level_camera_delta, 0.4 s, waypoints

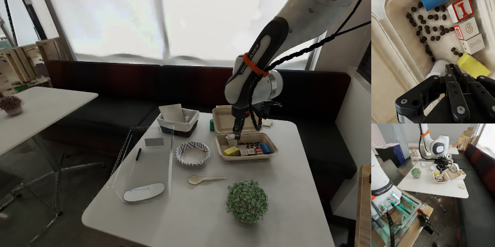R 195 506 634, 1 100 2, -43 2 -90, 8. Camera 580, -3 56 83, 100 6 0

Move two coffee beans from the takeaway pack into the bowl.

R330493461498502500492
